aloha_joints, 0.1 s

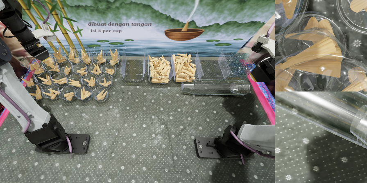R joints -31 73 70 -79 -12 -56, 211 -395 193, 23 11 -97, 44 -90 0, 19. L joints 24 117 106 -76 -1 67, 369 480 137, 6 4 -100, -67 -74 -7, 75. Camera -81 4 552, 52 3 -85, 3 -100 -2
[0.427, 2.044, 1.857, -1.319, -0.014, 1.165, 0.79, -0.539, 1.278, 1.222, -1.373, -0.216, -0.977, 0.20]

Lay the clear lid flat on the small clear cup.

[0.442, 2.080, 1.912, -1.338, -0.001, 1.175, 0.76, -0.539, 1.278, 1.222, -1.373, -0.216, -0.977, 0.21]
